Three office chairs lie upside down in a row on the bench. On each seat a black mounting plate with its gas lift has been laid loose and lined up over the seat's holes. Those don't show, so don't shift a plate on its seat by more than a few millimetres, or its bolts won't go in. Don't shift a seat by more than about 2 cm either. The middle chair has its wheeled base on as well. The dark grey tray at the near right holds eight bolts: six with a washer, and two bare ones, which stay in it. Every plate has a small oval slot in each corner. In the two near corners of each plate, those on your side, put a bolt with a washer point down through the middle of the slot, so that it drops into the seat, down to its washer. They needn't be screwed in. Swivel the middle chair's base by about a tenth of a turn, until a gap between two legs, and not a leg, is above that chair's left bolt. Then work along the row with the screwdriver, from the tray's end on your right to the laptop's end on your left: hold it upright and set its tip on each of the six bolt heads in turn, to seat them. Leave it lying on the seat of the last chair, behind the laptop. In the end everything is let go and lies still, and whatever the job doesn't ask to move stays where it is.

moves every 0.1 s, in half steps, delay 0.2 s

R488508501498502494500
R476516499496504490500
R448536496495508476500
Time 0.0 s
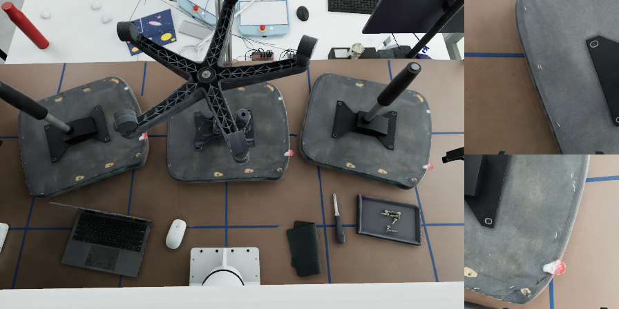C572 R695736320489599502599511497088 L277736336502600495600498501088

R424550493493512466500
R397568482494516452468
R375580471496520442468
R366584456503520438460
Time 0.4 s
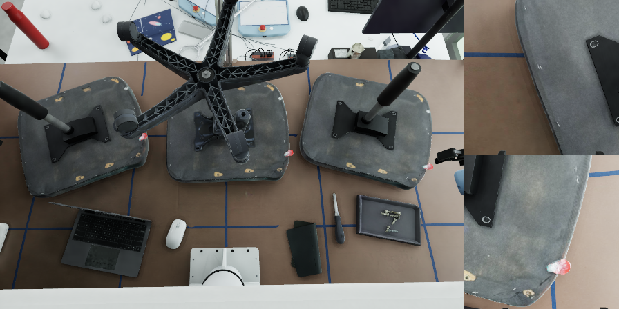C572 R690739320497600499600503494088 L277736336502600495600498501088

R361584442511520437460
R367580423520516443460
R374576411528514451460
R386570401534512461470
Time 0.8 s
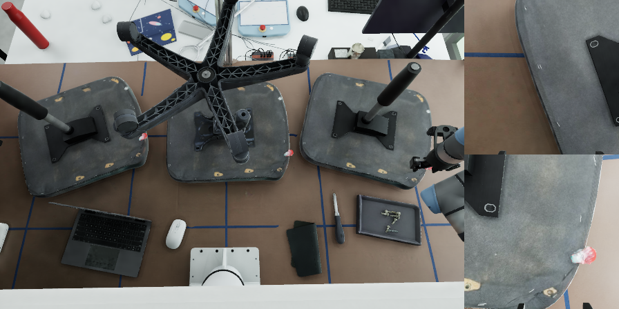C572 R675750315522597498596478486055 L277736336502600495600498501088

R397566394541510468472
R413556388543508476482
R423548385547508484500
R437538383548506492500
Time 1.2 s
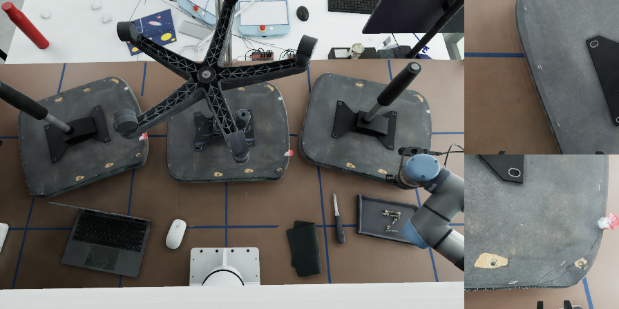C572 R661759303541591508590462477022 L277736336502600495600498501088

R447528380546506498500
R459518380544506506500
R467510381541504512500
R475502385537504520500
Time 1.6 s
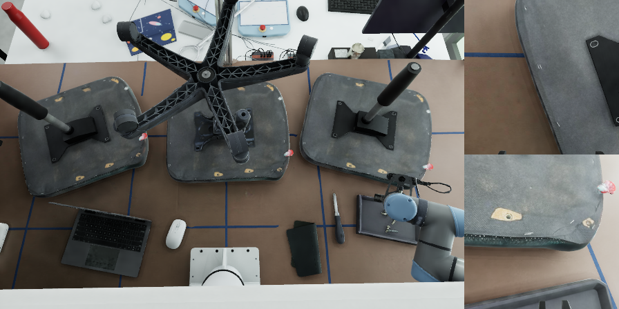C572 R654765289546585523586462467020 L277736336502600495600498501088

R479496389533504525500
R484490399529504529500
R488486406525504533500
R491484418519504535500
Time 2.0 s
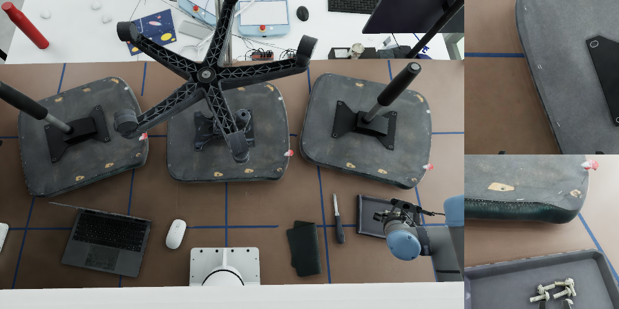C572 R651766274542583536588473460020 L277736336502600495600498501088

R493484426515506535500
R494490440509506532500
R494496450507506528500
R495504466503504520500
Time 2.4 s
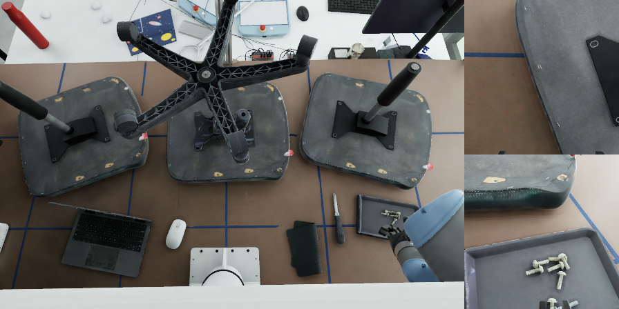C572 R650764264531584543589489456020 L277736336502600495600498501088

R495510476501504514500
R497510486500502508500
R500508492
R500506496
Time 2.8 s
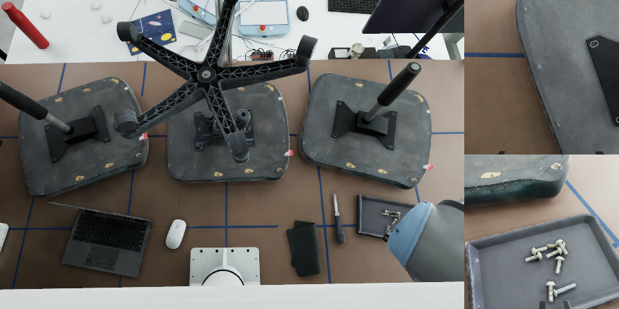C572 R649764259524586544589498454020 L277736336502600495600498501088

hold
hold
hold
hold
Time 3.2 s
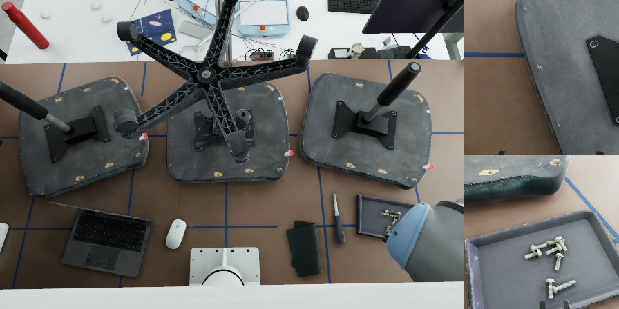C572 R649765258523587544589500454020 L277736336502600495600498501088

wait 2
R502506508
R507514514
R515532529
R522548541
R526560551
R530568557500498502500
R526564553
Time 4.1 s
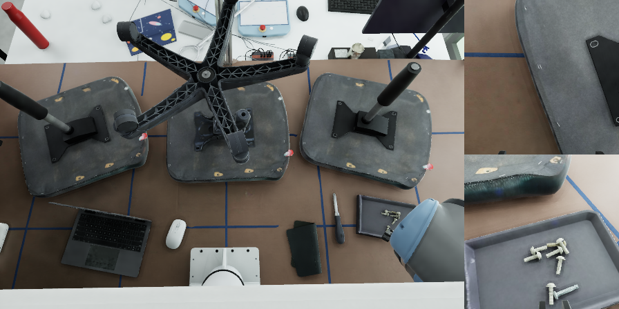C572 R651768261523587544589500454020 L277736336502600495600498501088

R524558547
R517546535
R511534526
R507522516
